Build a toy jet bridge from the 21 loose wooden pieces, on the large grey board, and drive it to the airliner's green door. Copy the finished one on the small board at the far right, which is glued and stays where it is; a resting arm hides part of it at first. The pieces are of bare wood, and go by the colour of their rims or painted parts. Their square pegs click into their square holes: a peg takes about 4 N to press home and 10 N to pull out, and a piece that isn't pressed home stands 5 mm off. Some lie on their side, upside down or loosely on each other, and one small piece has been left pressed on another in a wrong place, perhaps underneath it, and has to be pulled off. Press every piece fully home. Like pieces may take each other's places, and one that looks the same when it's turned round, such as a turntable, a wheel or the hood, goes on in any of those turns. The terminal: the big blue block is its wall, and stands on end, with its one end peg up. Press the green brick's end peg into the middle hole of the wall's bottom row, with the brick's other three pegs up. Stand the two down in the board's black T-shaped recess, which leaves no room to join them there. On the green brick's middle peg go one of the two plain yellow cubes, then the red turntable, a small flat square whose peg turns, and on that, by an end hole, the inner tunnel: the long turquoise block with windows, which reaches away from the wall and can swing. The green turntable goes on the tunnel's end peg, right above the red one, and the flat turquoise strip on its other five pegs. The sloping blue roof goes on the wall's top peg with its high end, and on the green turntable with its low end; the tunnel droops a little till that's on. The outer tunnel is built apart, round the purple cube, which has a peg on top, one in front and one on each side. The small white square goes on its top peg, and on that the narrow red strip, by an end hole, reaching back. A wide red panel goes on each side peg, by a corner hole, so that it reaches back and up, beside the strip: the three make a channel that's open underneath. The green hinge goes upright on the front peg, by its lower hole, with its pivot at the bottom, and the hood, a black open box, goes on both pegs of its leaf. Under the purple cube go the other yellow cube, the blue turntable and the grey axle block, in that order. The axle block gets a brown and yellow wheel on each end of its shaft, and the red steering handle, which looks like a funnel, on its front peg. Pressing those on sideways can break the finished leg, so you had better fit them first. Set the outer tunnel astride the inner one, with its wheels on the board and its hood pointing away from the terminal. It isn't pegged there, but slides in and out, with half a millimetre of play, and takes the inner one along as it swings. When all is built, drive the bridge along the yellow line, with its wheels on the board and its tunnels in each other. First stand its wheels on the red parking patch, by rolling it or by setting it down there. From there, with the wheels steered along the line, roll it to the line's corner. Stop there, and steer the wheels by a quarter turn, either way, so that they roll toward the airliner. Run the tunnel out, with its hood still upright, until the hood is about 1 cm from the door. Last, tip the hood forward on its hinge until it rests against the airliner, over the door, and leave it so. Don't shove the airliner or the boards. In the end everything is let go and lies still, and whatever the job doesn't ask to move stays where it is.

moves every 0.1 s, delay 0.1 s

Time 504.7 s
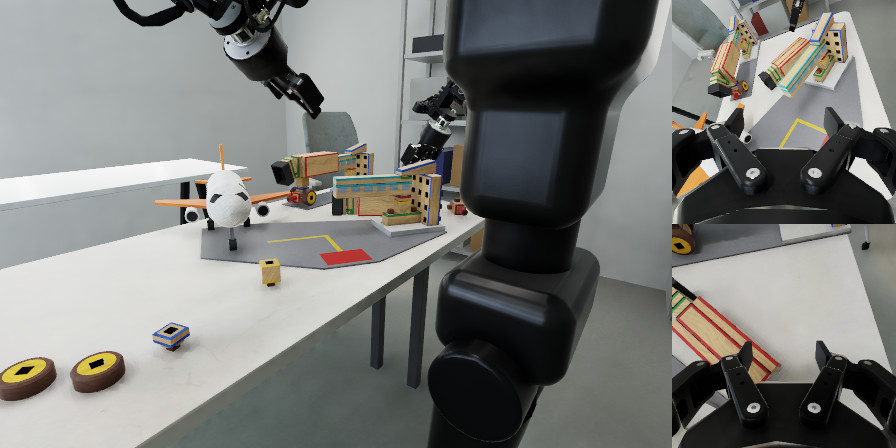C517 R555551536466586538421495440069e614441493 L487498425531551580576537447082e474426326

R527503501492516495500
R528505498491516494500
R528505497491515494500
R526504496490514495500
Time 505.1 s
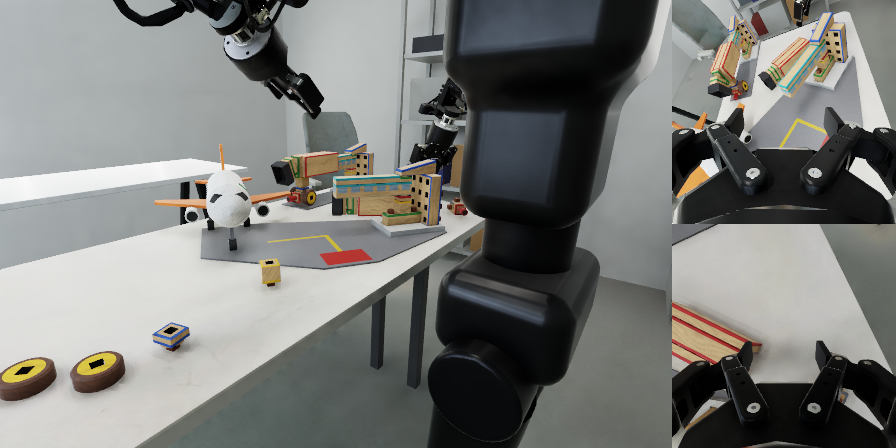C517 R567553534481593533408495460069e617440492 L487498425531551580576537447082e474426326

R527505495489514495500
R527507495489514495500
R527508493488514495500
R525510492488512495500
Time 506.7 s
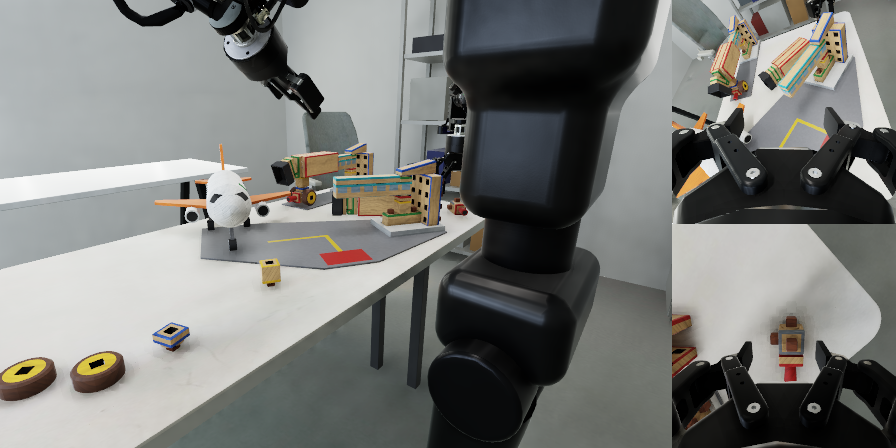C517 R588565524500600500400500495069e612445493 L487498425531551580576537447082e474426326

R502501500
R502501500
hold
R502501499
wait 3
R500509500499501500500
R500516500
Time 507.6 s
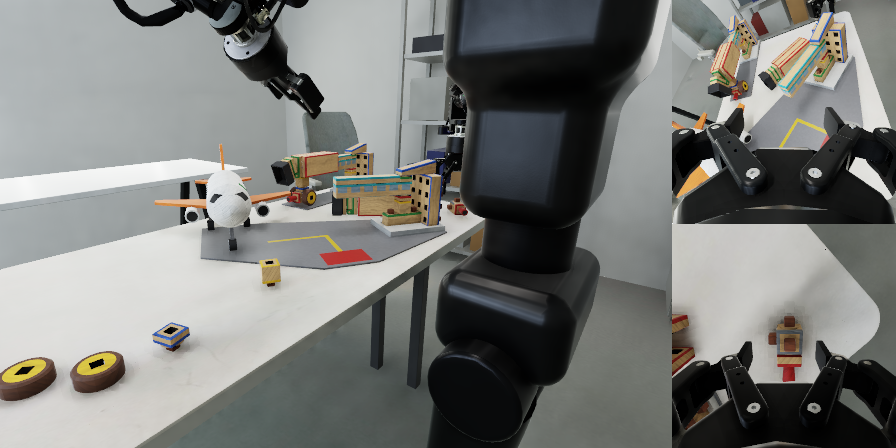C517 R589566524500600500400500496069e611446494 L487498425531551580576537447082e474426326

R501516499
R499513499
R499511500
R498509500
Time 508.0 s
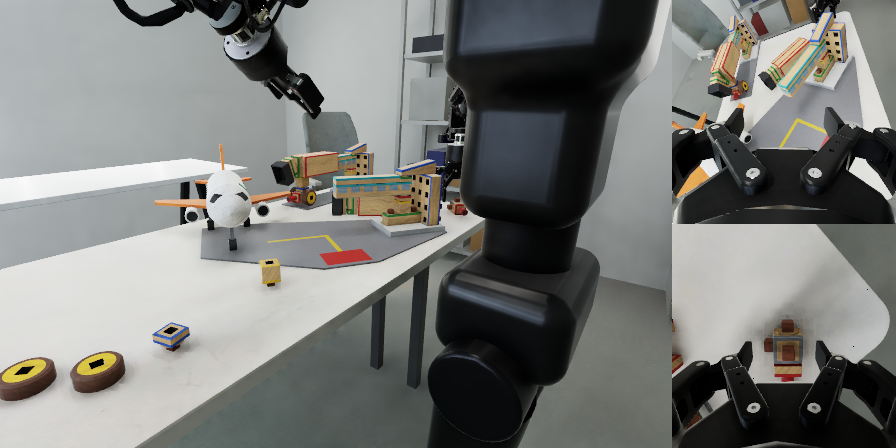C517 R589572524500600499400500496069e609450494 L487498425531551580576537447082e474426326

R499508501
R498505501
R499505500
R498506500
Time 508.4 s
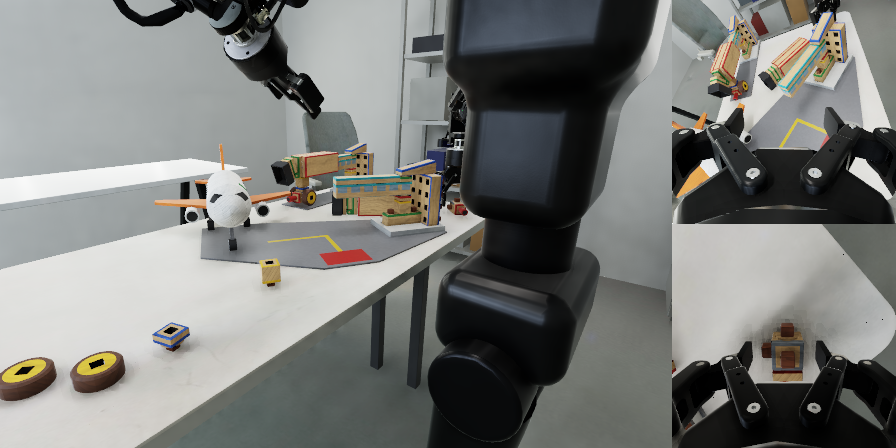C517 R589575524501600499400501496069e608452494 L487498425531551580576537447082e474426326

R498507500
R498504500
R498501501500500500460
R498500501500500500460
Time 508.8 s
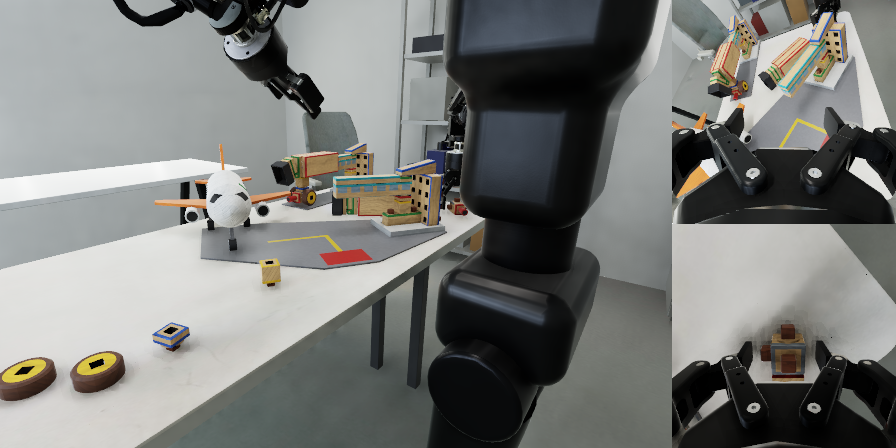C517 R589576524501600499400501496058e607454494 L487498425531551580576537447082e474426326

R498500500500500500460
R499500500500501500460
R499500500500501500460
R499500500500500500460
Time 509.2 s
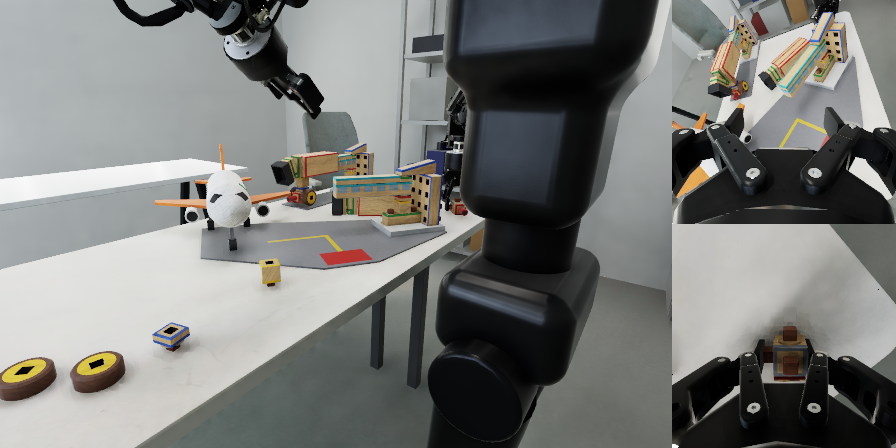C517 R589576524501600499400501496043e607454494 L487498425531551580576537447082e474426326

hold
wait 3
R496485501501501502490 L500500500500500500464
R493471501501501503490 L499500500501500499464
R495469504501501503490 L499500500501500499475
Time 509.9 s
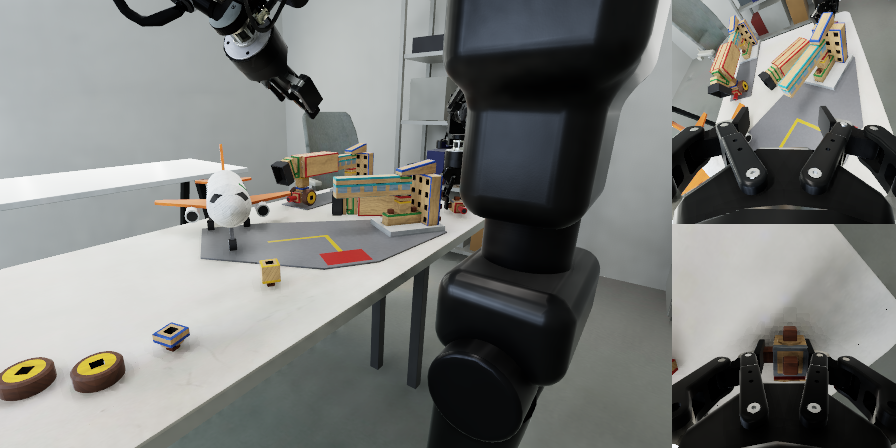C517 R587571523499600499400499496043e609451494 L487498425531551580576537447054e473427326

R486476506502504506490 L499500500500500500493
R476479508503506510490
R473480508503506511490
R473480506502506512490
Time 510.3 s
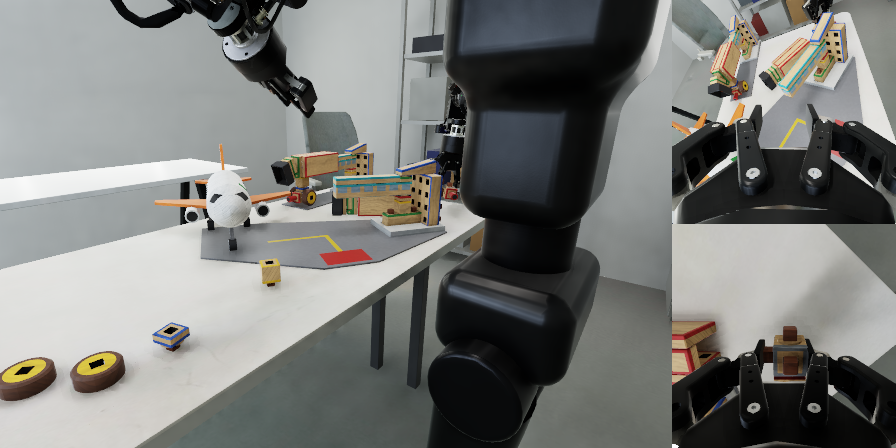C517 R578563526488599503401488502043e613445493 L487498425531551580576537447048e473427326

R472479505502506512490
R471478506502506512490
R470478503502505512490
R470478501502504512490
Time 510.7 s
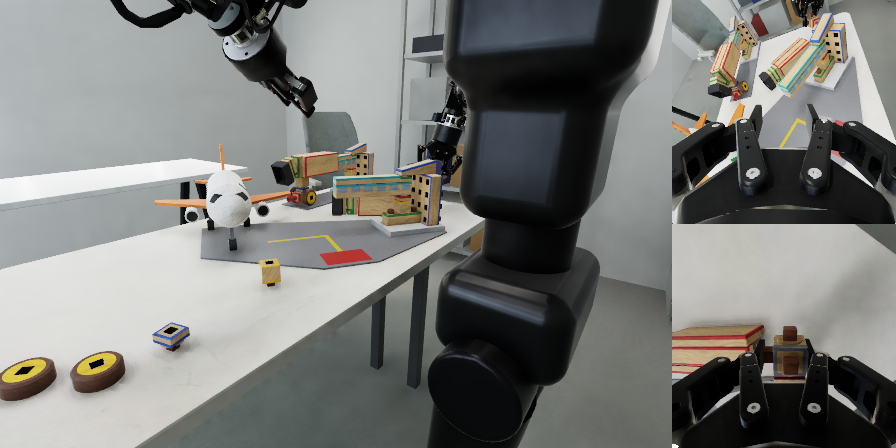C517 R565555528472596507405471509043e616442492 L487498425531551580576537447048e473427326

R470477500501504512490
R481484501500503507490
R481485499500502507490
R475482496500502509490
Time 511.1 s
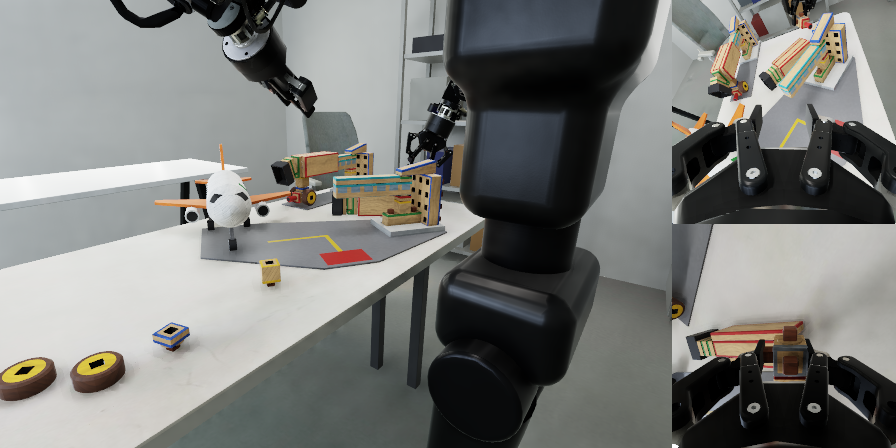C517 R553547527459591509410458513043e618440492 L487498425531551580576537447048e473427326

R470478494500502511490
R481485496500501507490
R482486494500500506490
R476483491499501508490
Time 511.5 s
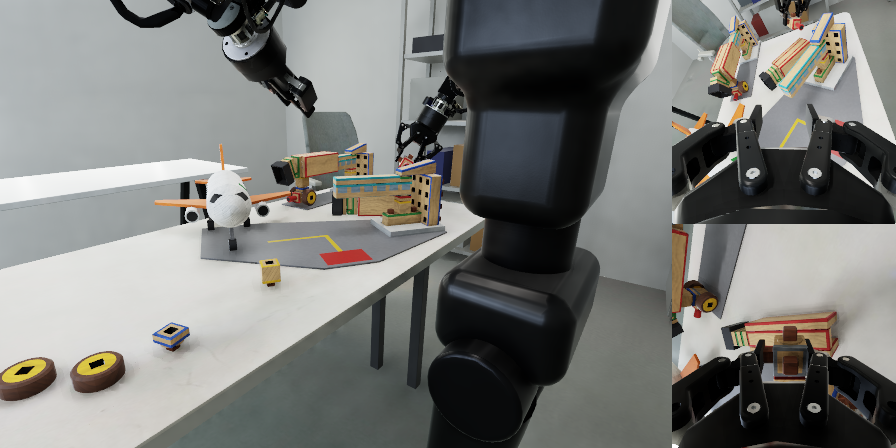C517 R545542525450586509415450514043e619439491 L487498425531551580576537447048e473427326

R470479488498501510490
R481486492499500506490
R482488489499499506490
R477486484498499507490
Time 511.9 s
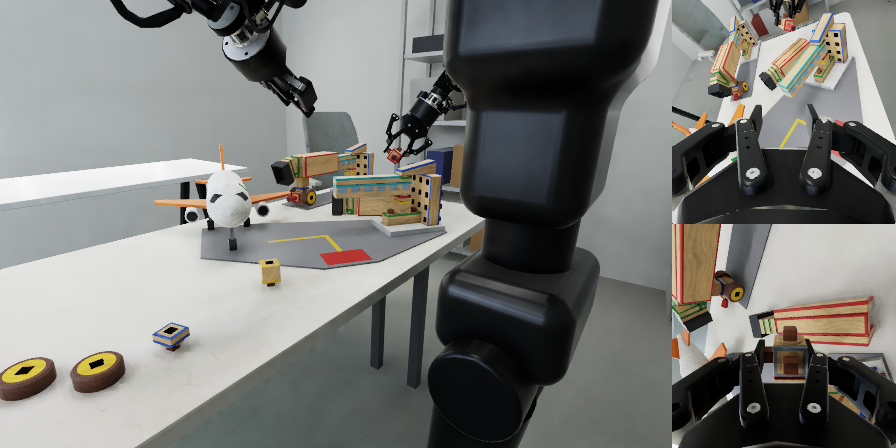C517 R535535520441581508421441515043e618438491 L487498425531551580576537447048e473427326

R472484480497499508490
R481489487498499505490
R483491484498498505490
R479490479497498506490
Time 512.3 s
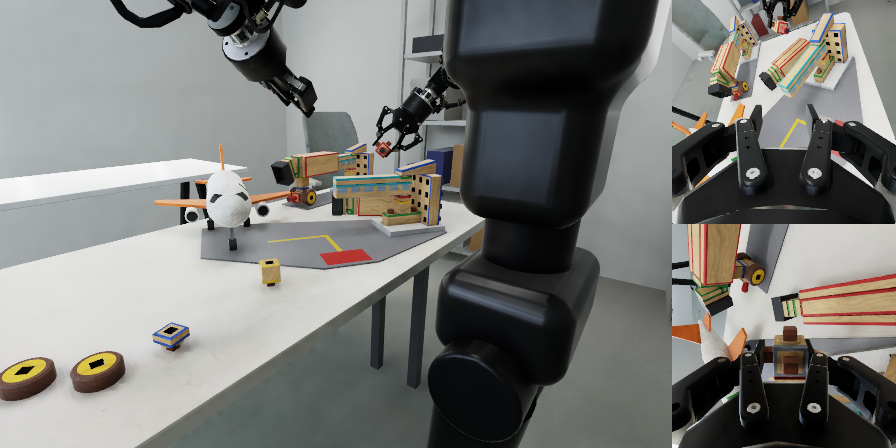C517 R525530514434575505426435516043e617438492 L487498425531551580576537447048e473427326

R475489473495497506490
R484493483497498504490
R485494481497498504490
R482494475496497504490
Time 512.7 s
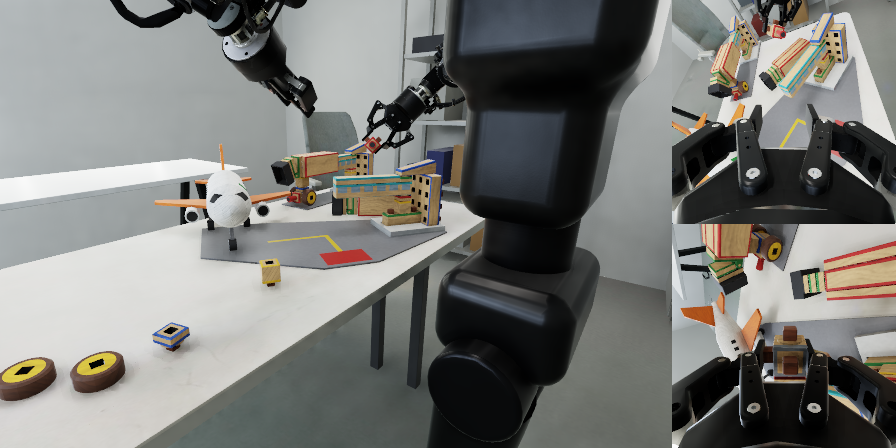C517 R517527505429571499430430517043e615439492 L487498425531551580576537447048e473427326

R478494469495496505490
R486496480496498503490e496507502
R488498478496497502490e496507502
R486498473495497503490
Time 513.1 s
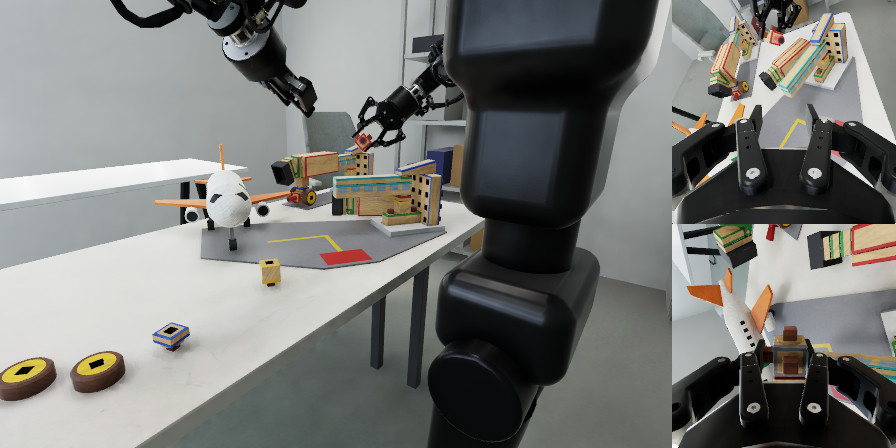C517 R508524493425566491434427518043e611441493 L487498425531551580576537447048e473427326

R483497467493496504490
R489499478495498502490
R490500477495498502490
R487499471494497502490
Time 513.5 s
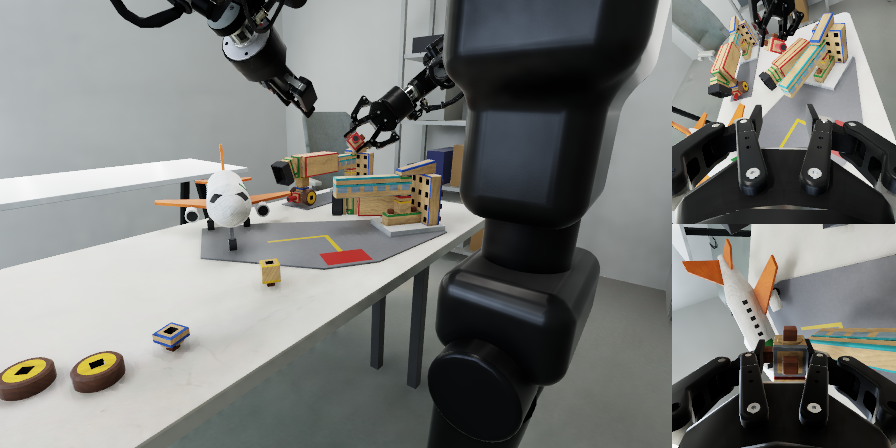C517 R503524483423562483436426522043e607443493 L487498425531551580576537447048e473427326

R485500464493496502490
R490500476495497502490
R493501476494498501490
R491501471493498501490
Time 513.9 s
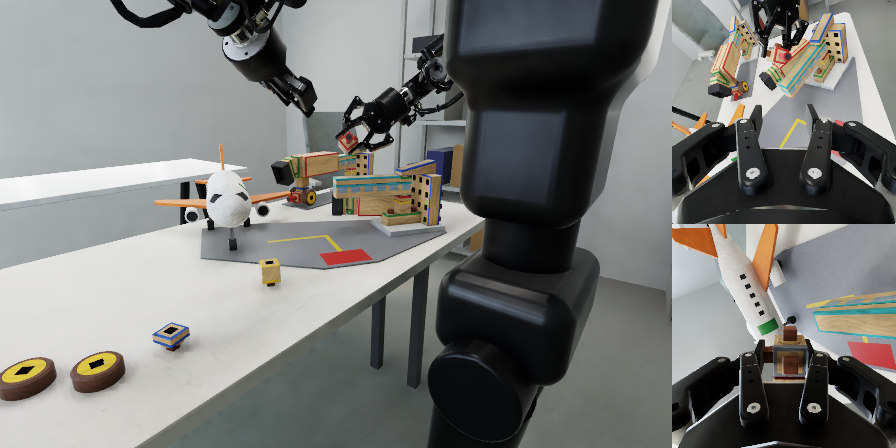C517 R498523471423558475437427526043e603446494 L487498425531551580576537447048e473427326

R488501464492497502490
R492502476494498501490
R494503475493498500490
R492502470491498500490
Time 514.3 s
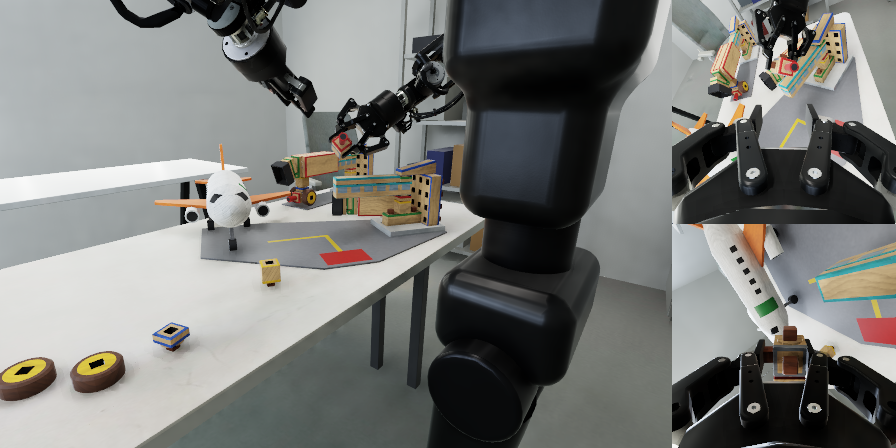C517 R494524459423554466437429532043e598449493 L487498425531551580576537447048e473427326

R490503463490498501490
R493502476494499501490
R494504476493499499490
R492504471490500499490
